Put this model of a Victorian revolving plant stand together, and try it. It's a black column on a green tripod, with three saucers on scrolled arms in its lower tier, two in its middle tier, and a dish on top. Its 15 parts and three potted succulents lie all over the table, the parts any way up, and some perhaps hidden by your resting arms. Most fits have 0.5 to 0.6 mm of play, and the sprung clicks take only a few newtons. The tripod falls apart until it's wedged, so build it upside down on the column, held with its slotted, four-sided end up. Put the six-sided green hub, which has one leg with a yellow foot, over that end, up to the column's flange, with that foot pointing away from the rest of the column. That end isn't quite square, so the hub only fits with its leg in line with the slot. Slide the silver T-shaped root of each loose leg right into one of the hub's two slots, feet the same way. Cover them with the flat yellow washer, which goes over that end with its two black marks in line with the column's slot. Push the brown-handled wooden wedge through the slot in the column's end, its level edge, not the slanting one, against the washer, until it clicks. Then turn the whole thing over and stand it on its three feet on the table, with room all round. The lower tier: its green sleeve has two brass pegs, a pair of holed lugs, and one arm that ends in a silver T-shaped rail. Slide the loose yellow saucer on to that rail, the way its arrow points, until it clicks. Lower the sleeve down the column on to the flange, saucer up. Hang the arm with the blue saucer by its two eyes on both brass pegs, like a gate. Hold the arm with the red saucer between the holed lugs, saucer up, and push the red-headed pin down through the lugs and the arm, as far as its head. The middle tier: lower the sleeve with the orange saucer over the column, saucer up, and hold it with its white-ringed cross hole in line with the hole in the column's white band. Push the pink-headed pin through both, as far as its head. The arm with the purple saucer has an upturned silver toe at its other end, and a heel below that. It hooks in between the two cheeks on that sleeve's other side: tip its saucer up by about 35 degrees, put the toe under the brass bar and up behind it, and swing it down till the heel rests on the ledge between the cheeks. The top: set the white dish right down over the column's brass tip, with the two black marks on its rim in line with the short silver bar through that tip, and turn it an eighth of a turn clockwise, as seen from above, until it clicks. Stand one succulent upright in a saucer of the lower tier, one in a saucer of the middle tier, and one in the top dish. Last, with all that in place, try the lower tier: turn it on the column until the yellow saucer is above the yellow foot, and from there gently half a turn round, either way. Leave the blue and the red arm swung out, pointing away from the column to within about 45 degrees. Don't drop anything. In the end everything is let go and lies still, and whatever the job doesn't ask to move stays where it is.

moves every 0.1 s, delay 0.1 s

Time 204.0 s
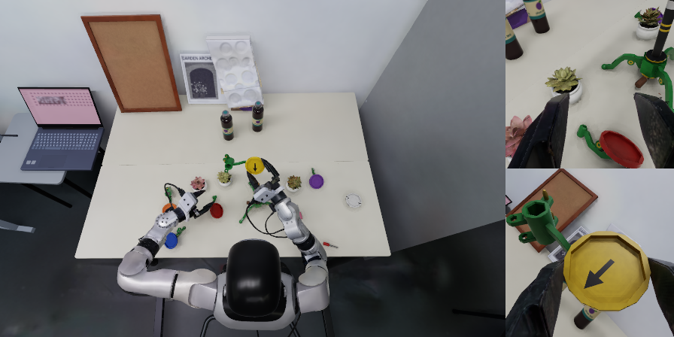C563 R506684345440483578567437538061e557721281 L465720330571531563564509424049e426682262

R520501515483494498490 L499497501
R524501517479493497490 L497497503
R525503516477494498490 L497497503
R524503512477494498490 L496497503
